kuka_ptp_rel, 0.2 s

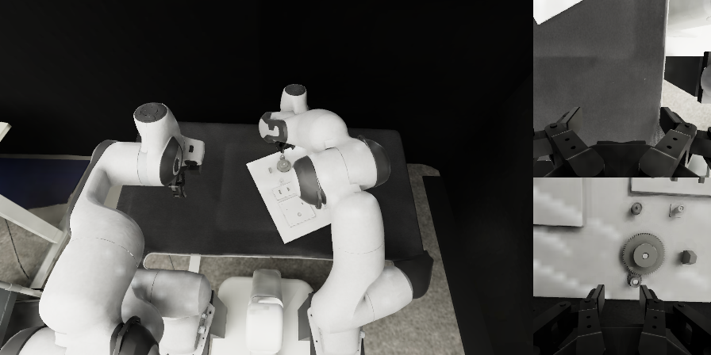R joints 20 35 -7 -103 7 137 117, 629 -88 77, -2 1 -100, -47 88 2, 40. L joints 0 -41 -1 -154 -1 113 45, 329 243 318, 1 0 -100, -100 0 -1, 85. Camera -122 -15 1177, 48 1 -88, 3 -100 1

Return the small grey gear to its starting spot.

R: PTP_REL {A1 0.76, A2 0.22, A3 -0.11, A4 0.00, A5 0.12, A6 0.12, A7 0.90}
R: GRIP(40.2)
